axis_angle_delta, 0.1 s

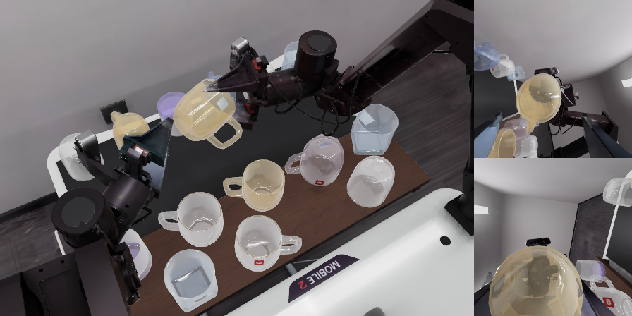R 342 37 252, 20 98 3, 10 1 -99, 76. L 303 144 267, 58 -81 4, -22 -11 97, 88. Camera -78 235 785, 48 -28 -83, -50 -87 0

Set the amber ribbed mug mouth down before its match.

right position: 0.1 0.4 1.3; rotation: 0.75 -0.60 0.27 3.8; gripper: 3.6
left position: 0.0 0.0 0.0
